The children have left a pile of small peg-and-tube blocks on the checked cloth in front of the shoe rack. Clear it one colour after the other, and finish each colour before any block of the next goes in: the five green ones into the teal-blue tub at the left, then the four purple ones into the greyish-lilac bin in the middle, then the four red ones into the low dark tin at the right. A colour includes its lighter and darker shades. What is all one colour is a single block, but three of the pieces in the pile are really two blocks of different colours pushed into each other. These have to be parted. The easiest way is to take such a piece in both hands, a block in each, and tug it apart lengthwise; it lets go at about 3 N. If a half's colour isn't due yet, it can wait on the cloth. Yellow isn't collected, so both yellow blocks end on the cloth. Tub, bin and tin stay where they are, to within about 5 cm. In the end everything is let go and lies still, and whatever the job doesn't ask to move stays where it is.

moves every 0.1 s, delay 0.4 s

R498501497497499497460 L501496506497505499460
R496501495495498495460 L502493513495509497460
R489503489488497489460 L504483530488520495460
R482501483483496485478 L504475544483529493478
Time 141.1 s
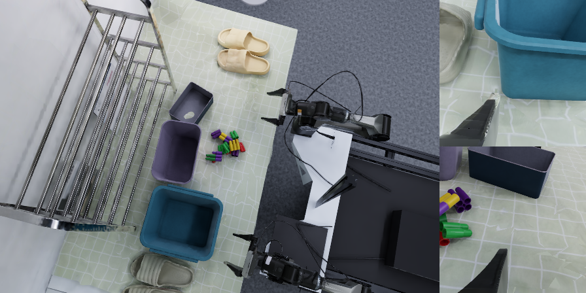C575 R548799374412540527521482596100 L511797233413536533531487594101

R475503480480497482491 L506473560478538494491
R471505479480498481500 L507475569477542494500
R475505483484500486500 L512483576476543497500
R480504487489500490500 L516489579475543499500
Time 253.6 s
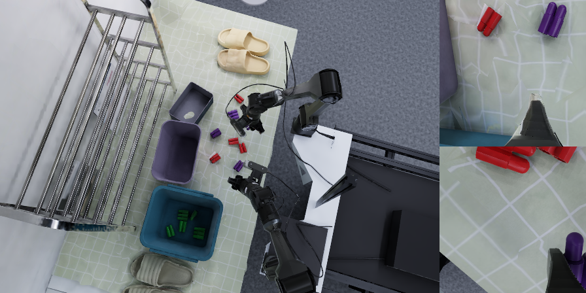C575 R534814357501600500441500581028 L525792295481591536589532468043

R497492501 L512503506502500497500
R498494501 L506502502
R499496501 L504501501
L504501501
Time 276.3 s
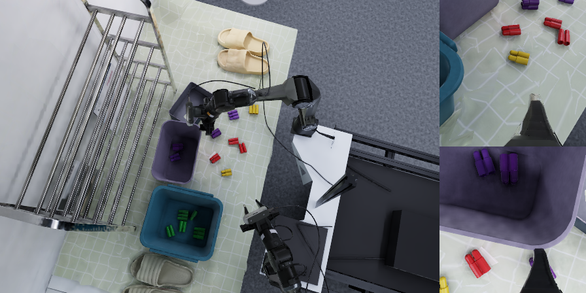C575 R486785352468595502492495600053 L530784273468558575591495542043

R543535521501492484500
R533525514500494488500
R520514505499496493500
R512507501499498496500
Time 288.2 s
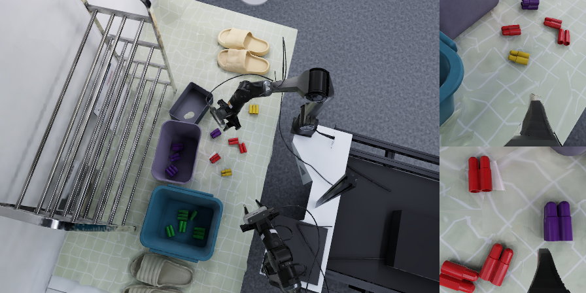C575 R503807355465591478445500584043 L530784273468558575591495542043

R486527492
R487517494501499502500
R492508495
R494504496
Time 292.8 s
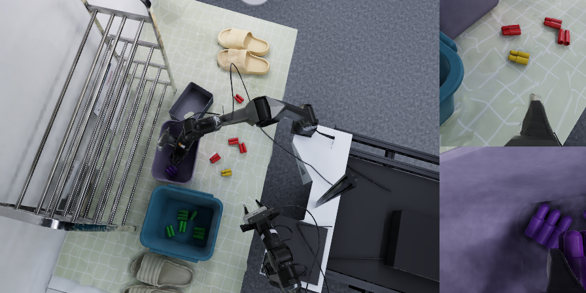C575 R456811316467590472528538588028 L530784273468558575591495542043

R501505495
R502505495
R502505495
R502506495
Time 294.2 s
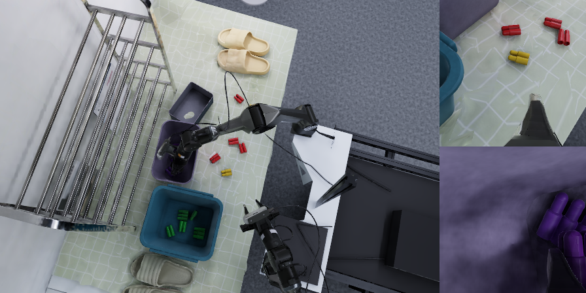C575 R456818311471592473533536587029 L530784273468558575591495542043

R502486503
R506465511502497503500
R509443518504494507500
R519425527508489511500
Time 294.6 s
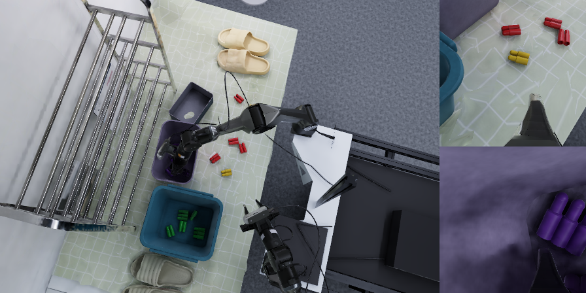C575 R456818311471592473533536587042 L530784273468558575591495542043

R529421535511486512500
R547435540514483509500
R561449540516481506500
R573478540516480499500
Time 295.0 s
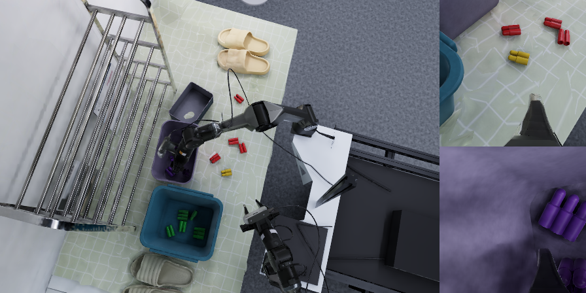C575 R458807312468591474527535589042 L530784273468558575591495542043

R579499539516480494500
R578526539515483487500
R576542539515486483500
R570551536514491479500
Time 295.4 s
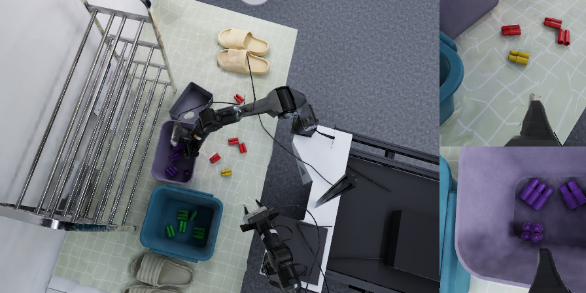C575 R473786323463591479506524597042 L530784273468558575591495542043

R565553534513494478500
R549541526509497481500
R536529519506499486500
R520513511503500492500
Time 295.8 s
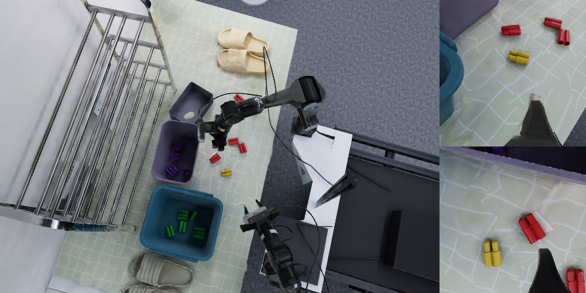C575 R499793334479597489489509599042 L530784273468558575591495542043

R510505507502500496500
R504501505
R503500504
R503500504
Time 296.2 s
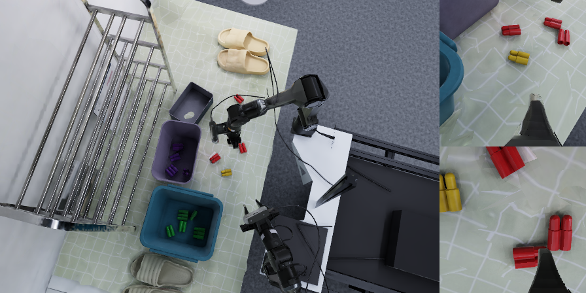C575 R514806341498600498485502599042 L530784273468558575591495542043

R504500504
R503500503
R502500502
hold
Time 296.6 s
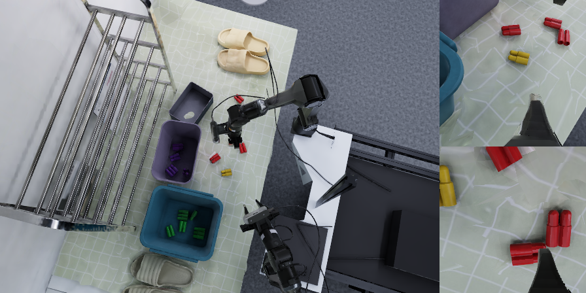C575 R515806342499600499485501599042 L530784273468558575591495542043

hold
hold
hold
R496507499500500499500
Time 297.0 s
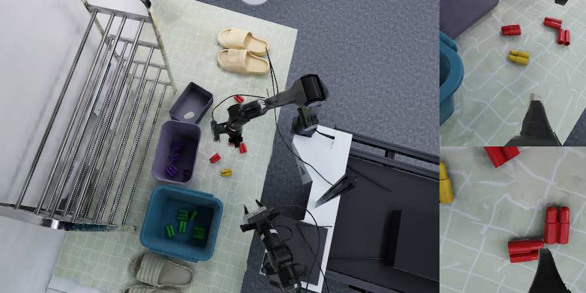C575 R516806343500600499485501599042 L530784273468558575591495542043

R492515499501500497500
R494533499502500493500
R497547500502500491500
R499548498501500493500
R500545497499501495500
R500533497
R499523497
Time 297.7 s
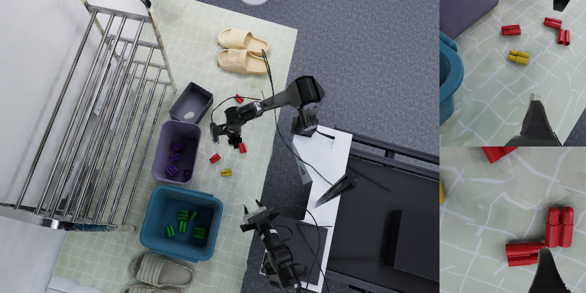C575 R516812343507600501485500599042 L530784273468558575591495542043

R499513497
R498508497
R498505497499501501460
R498505497499501500460
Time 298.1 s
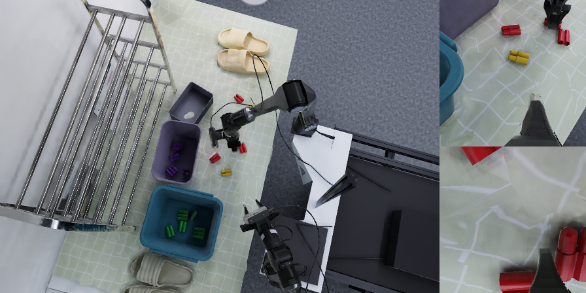C575 R517825344513599502485500599042 L530784273468558575591495542043

R499505497499501500472
R499505497499501500473
R499496499500500500473
R500488501501500501473
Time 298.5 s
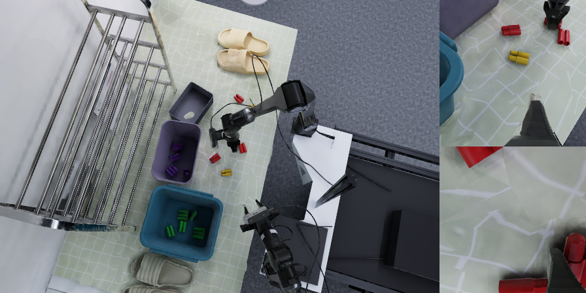C575 R517826343512599502485500599028 L530784273468558575591495542043

R500472500500500502490
R498456500500500504490
R498452499499500505490
R498457500499500505490
R499472500500500504490
R500483500
R500490500
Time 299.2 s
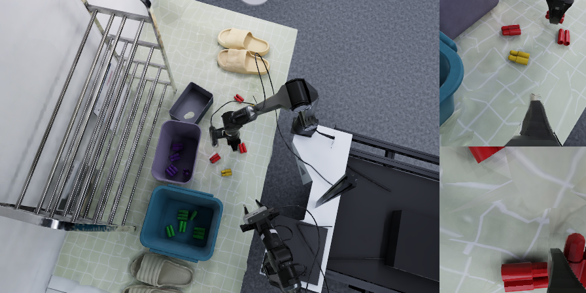C575 R517819343510599501485501599027 L530784273468558575591495542043

R499492500
R499492500
R499492500
R499493500
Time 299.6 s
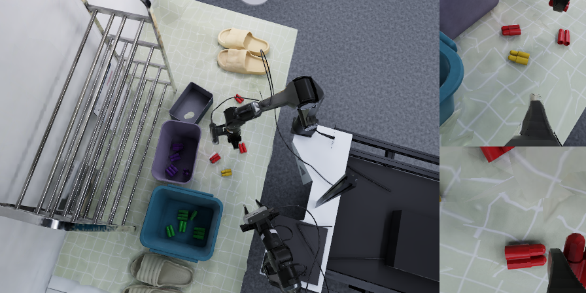C575 R516812343507600500485501599027 L530784273468558575591495542043

R499496500
hold
hold
hold
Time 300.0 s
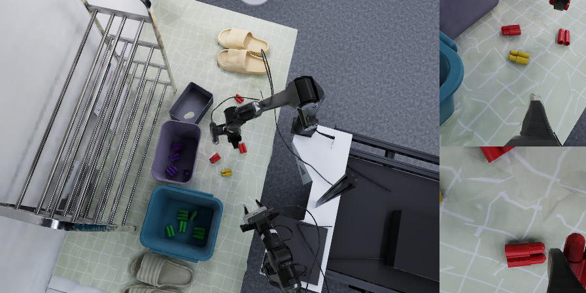C575 R516811343506600500486501599027 L530784273468558575591495542043

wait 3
R494498504500501501490
R489497508499502502490
R476494519499507504490
R466493529499512506490
R457492539499517507490
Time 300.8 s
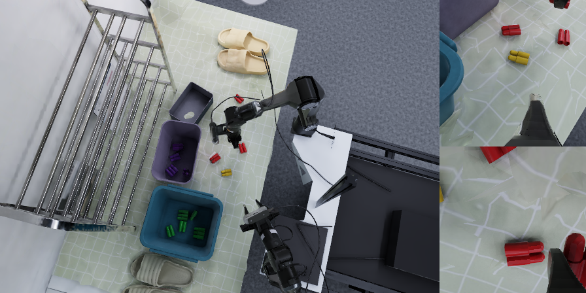C575 R516810343506600501485500599027 L530784273468558575591495542043

R454492544499521508490
R451491547499522510490
R450490547499522511490
R449491546500520511490
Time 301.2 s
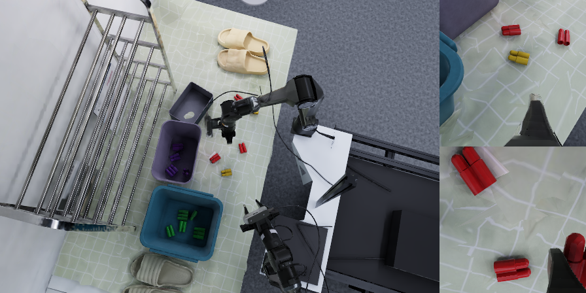C575 R508807349499600499493500600027 L530784273468558575591495542043

R446493545501518512490
R449505543501516509490
R453517542501515507490
R464536537500513501490
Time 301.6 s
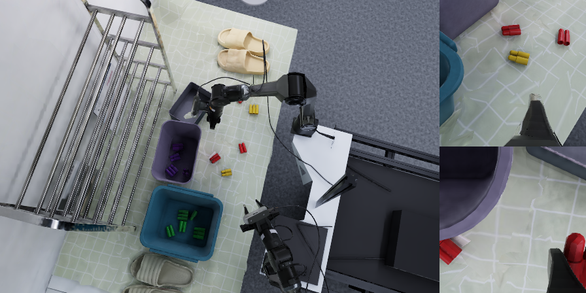C575 R492803363489599500516502599027 L530784273468558575591495542043

R473548533499512497490
R485551525498510494490
R492548519498509493490
R496534513499506495490
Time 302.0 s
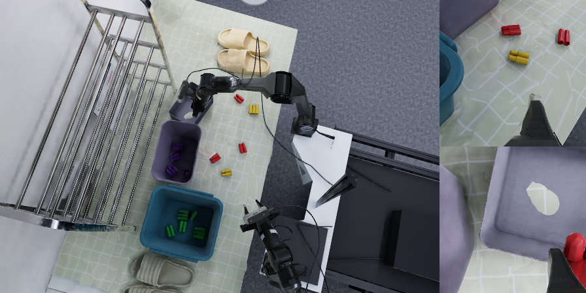C575 R477804375480598504533503594027 L530784273468558575591495542043

R498523510499504497490
R499513507
R499507507
R499505505
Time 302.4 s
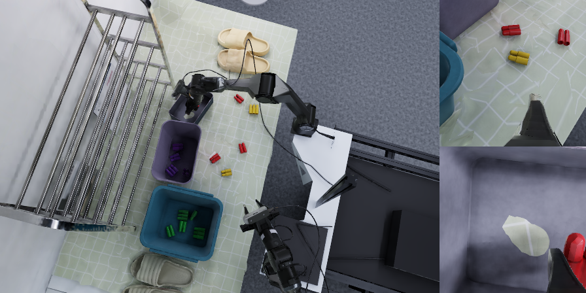C575 R472819382488599504543502590027 L530784273468558575591495542043

R499504505
R499505505
R499505505
R499504504
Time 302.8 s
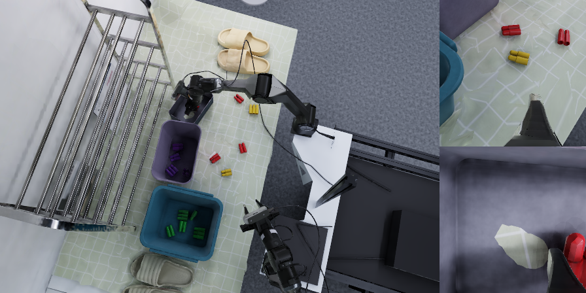C575 R472823383490599504544501590027 L530784273468558575591495542043

R499502503
hold
hold
hold
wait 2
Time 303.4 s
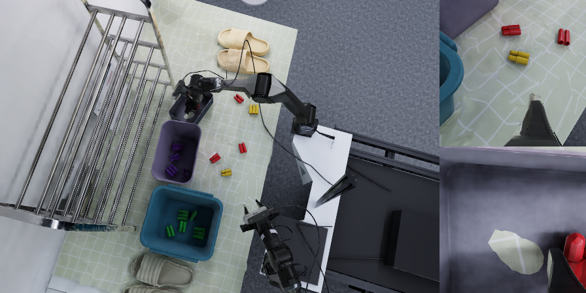C575 R472823384490599504545501589027 L530784273468558575591495542043

R500500500500500500517
R500500500500500500517
R500500500500500500514
hold
R501492500
R502485500
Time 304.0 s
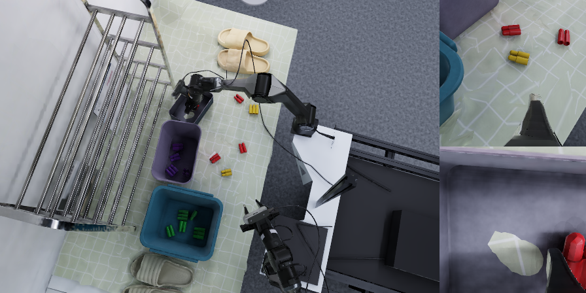C575 R472823384490599504545501589035 L530784273468558575591495542043

R512467501500501501500
R523449502500502501500
R546444507498506500500
R565450511497509499500
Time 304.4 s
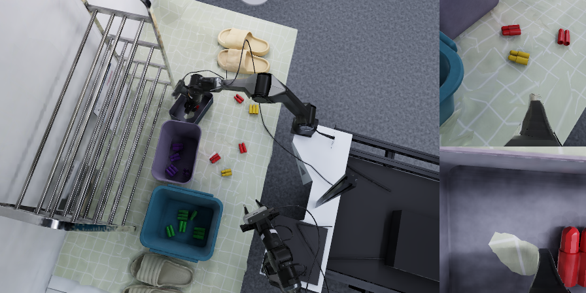C575 R472823384489599504545501589043 L530784273468558575591495542043

R582472516494514495500
R590490520492517492500
R589505519492517490500
R586511516492515489500
